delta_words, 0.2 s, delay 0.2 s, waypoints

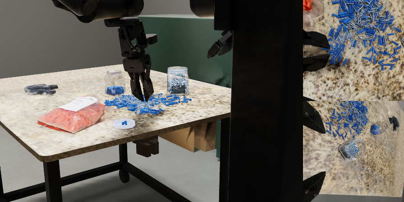R 239 230 1547, -53 76 37, 57 0 82, 95. L -32 330 1316, 15 97 20, 86 -2 -52, 15. Camera 382, 0 25 97, 100 2 0

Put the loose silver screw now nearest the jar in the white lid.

R right 0 tipaway 0 L right 24 up 2 away 130 tipaway 2 cw 23 tipleft 1 open 1
